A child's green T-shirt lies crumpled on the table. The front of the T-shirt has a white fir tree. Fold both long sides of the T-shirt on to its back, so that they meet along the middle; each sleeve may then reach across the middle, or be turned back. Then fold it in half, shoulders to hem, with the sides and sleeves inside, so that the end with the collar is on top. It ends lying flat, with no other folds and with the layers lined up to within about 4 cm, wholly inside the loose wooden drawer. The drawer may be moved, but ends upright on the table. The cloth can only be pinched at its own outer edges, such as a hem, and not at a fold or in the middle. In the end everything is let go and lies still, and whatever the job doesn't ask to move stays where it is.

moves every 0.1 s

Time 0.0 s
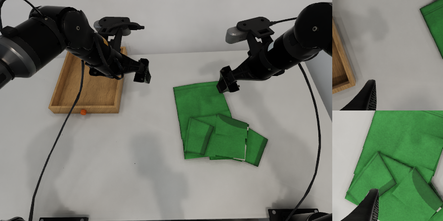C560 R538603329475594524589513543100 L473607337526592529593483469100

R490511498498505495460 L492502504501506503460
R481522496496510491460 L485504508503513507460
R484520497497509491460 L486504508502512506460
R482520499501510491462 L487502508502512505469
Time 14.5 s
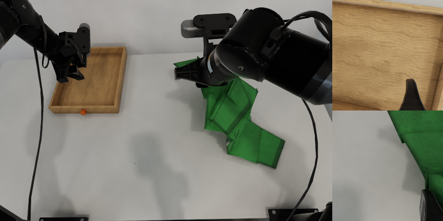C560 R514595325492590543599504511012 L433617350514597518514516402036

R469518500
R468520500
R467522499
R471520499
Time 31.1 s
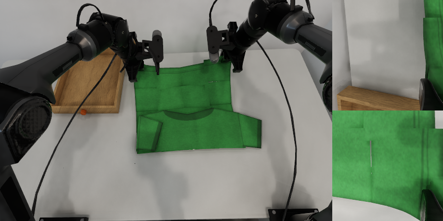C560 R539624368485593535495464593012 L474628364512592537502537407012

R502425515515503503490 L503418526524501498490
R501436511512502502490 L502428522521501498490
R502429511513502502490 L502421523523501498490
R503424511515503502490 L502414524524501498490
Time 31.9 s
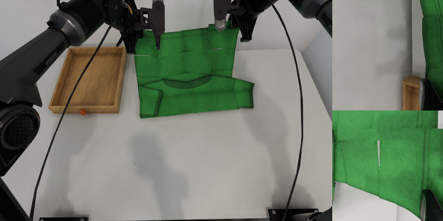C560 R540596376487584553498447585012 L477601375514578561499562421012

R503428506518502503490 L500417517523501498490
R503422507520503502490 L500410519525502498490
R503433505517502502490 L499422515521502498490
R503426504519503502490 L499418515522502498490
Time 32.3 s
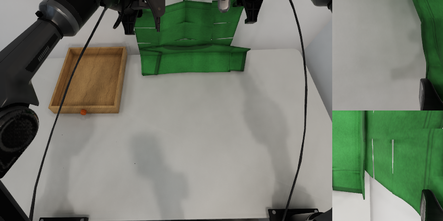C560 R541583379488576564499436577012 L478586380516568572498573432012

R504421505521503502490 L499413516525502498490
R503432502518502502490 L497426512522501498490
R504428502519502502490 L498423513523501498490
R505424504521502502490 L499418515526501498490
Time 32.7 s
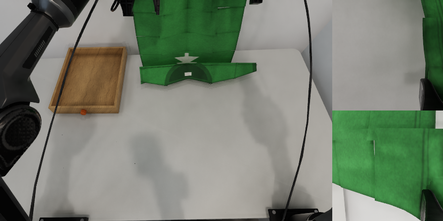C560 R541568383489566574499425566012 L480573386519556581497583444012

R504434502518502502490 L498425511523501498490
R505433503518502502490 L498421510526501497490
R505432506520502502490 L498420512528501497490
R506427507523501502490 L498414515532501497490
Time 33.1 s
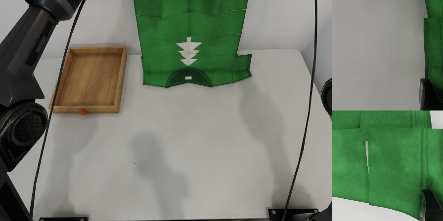C560 R542554388491553584501415553012 L482558392521538590497592462012

R506440501518501501490 L496427508525500497490
R507442500520500501490 L495429506526500496490
R508442501522500502490 L494427506528500495490
R506448500519499502490 L493435503524500495490
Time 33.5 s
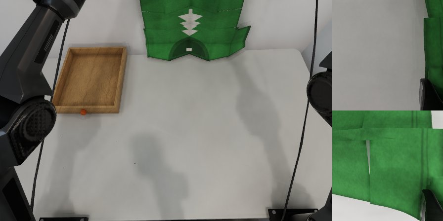C560 R541544392490540591500408540012 L484548397524519595498598481012

R506455496515500502490 L492445498517500496490
R507462491511500502490 L490454493512499497490
R506467489508500502490 L488458492510499497490
R506469489508500502490 L488459491509499497490
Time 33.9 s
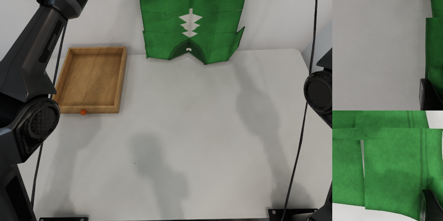C560 R542541393490536593500407536012 L485545398524514596498599486012

R506469489508500502490 L488460491509499497490
R505472490507500502490 L490463491508499498490
R503479493505500502490 L493471492507499498490
R501490496 L496481494504500499490
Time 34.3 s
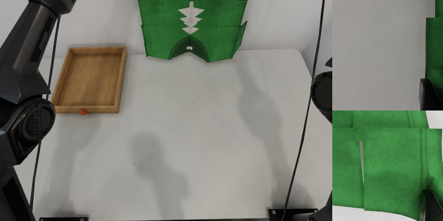C560 R543534390490529595501404529012 L482536396524507597501600493012

R500497499 L498492498
R499504501
R499505501 L500504501
R499505501 L501506501
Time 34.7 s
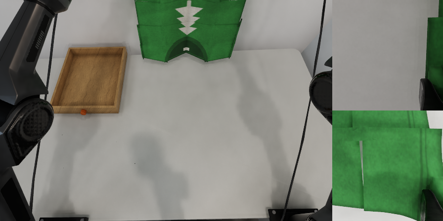C560 R543533390490528595502404528012 L482534396524505597501600495012

R499504501 L501505501
R499502500 L501505501
L500505501
L500505501
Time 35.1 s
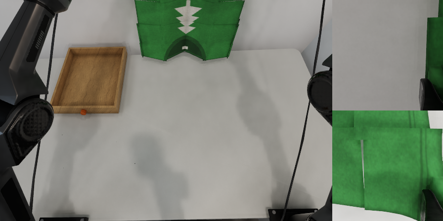C560 R543534390490529595502404529012 L482534396524505597501600494012

L500504501
L500503501
L500503501
hold
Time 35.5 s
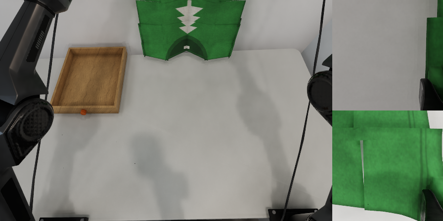C560 R543534390490529595502404529012 L482534396524506597501600493012

hold
hold
hold
hold
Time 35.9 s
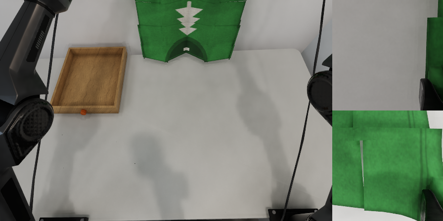C560 R543534390490529595502404529012 L482535396524506597501600493012

hold
hold
hold
hold
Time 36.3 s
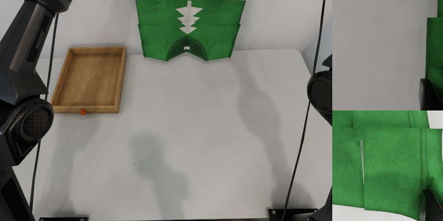C560 R543534390490529595502404529012 L482535396524506597501600493012

hold
hold
hold
hold
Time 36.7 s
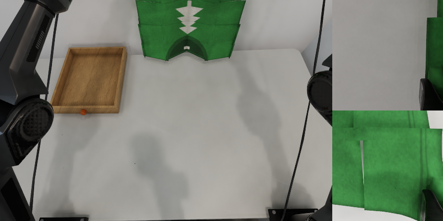C560 R543534390490529595502404529012 L482535396524506597501600493012

hold
hold
hold
hold
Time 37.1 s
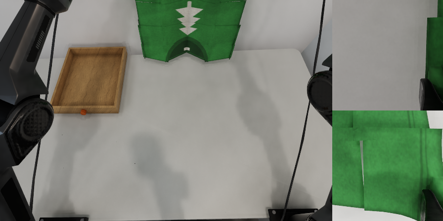C560 R543534390490529595502404529012 L482535396524506597501600493012

hold
hold
hold
hold
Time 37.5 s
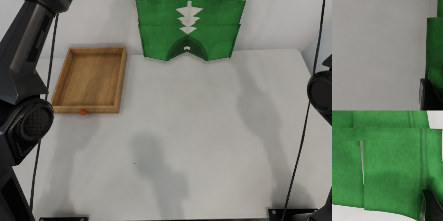C560 R543534390490529595502404529012 L482535396524507597501600493012

hold
hold
hold
hold
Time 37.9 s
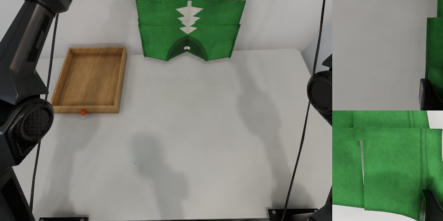C560 R543534390490529595502404529012 L482535396524506597501600493012

hold
hold
hold
hold
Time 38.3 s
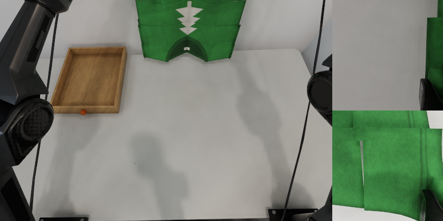C560 R543534390490529595502404529012 L482535396524506597501600493012

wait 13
R500507496496500500490 L500506495496499501490
R500514491492501500490 L499513491491498502490
R499517484488501500490 L498516484487498502490
R500515479487501500490 L497512476486498503490
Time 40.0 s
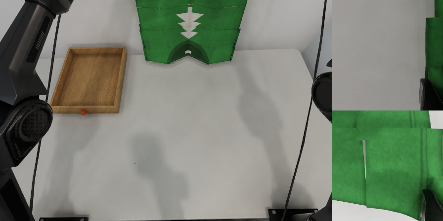C560 R543538388490538592501407538012 L481541395522516596499599484012

R499512475488501501490 L499507471487499502490
R499509473490501501490 L500504469489500501490
R499507473491501502490 L499505469490501500490
R499508474492500501490 L500506469490501500490
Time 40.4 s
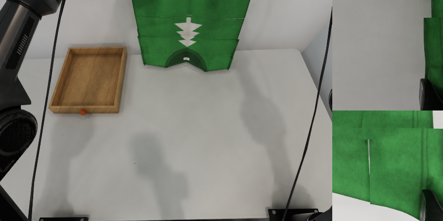C560 R543541380490548587502413548012 L480544387520528594497596472012

R500510475492501501490 L500507470490500500490
R499511475492501501490 L501508469490500500490
R499511480494501501490 L501508475491500500490
R500511485495501501490 L500508481492501500490
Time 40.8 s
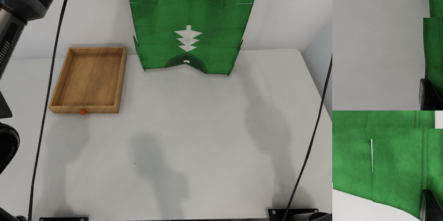C560 R542544372490555583502417555012 L480547379520536591497593463012

R501511491496501500490 L499508486493500500490
R501510494 L500509488493501500490
R500515484495501501490 L500514478490501501490
R498519473493501501490 L499519467487501501490
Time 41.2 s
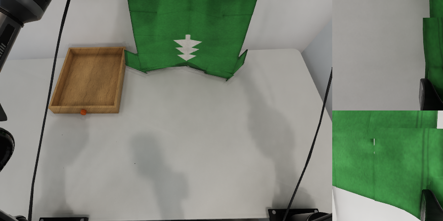C560 R542550368490560579502421561012 L479551376520544588497590456012

R498516474494501501490 L499516467488501501490
R498515472495500501490 L500516464487501500490
R499517469495501501490 L500517460486500500490
R499520465494501501490 L499520456485500500490
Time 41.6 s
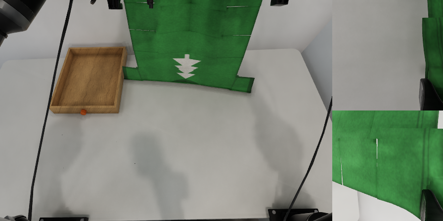C560 R541556357489567573503426568012 L478558365519556581496583444012

R500513475496501501490 L500514466489500500490
R500514475496501500490 L499515466490501500490
R500517471496501500490 L499517463489501500490
R499522465495501500490 L499521457487501500490
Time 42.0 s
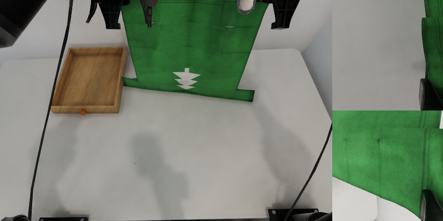C560 R541562347489572569503431573012 L478563355519564574496576435012

R500515476497501500490 L500515467489501500490
R500511486498501500490 L500512476492500500490
R501510492498501501490 L500511482494500500490
R501511492498501500490 L500510484494501500490
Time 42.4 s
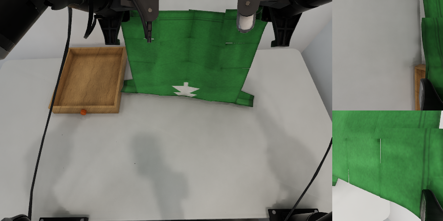C560 R541566342489575566504434575012 L478568349519570569496571429012

R500510492498500500490 L500509484495501500490
R499514482498500501490 L499513474492501501490
R498519472498500501490 L498518464490501501490
R498519472498501501490 L499517464490501501490
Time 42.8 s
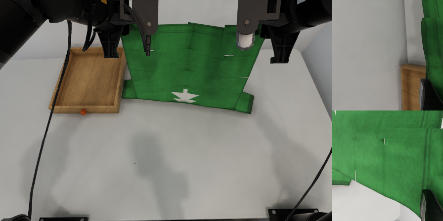C560 R540571335489577562504437578012 L477573342518575564495566425012

R499520471498501500490 L499519461492501500490
R499521469497501500490 L498521459493500500490
R499523466496501500490 L498522457494500500490
R500516476 L499513470497500500490
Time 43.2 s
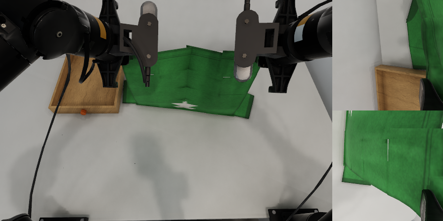C560 R539577324488580559504441581012 L477581330518580557496559419012

R501515481 L499510478
R502516482 L499510480
R501518484 L499513481
R501517488 L499513484
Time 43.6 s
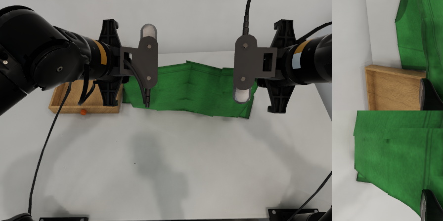C560 R539582318489581558505442582012 L476585324518580557496558419012

R500519482 L499515477
R500522473 L498518469
R499524468 L498519464
R500525467 L497520463
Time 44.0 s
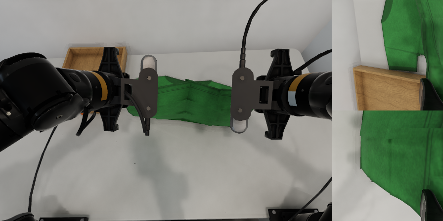C560 R538589308489581558504442581012 L476592314518580557495558419012

R500526467 L497521464
R501526468 L497522465
R502530472 L497526469
R504535475 L497530473
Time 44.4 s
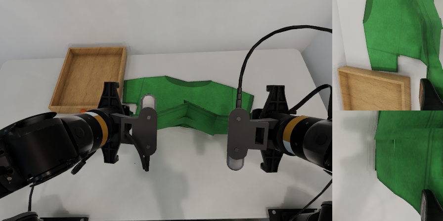C560 R537598297487580559504441581012 L475601302518580557495558419012

R504537477 L497532475
R504538478 L498532476
R503538479 L498532477
R503537480 L498532478
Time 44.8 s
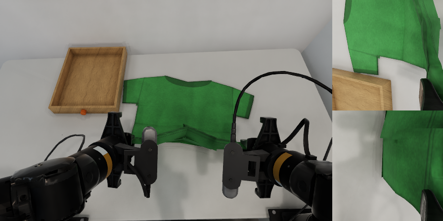C560 R537610289489580558504442581012 L474613294517580557495558419012

R502537481 L498533478
R502538481 L498534478
R501539481 L498535479
R500540481 L498536480
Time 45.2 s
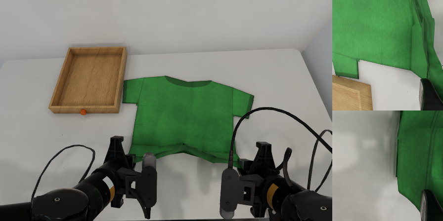C560 R537622282489580559506441581012 L474625286519580557496559419012

R500539482 L498536480
R500535484 L498533482
R501526488 L498524487
R501522491 L498519490
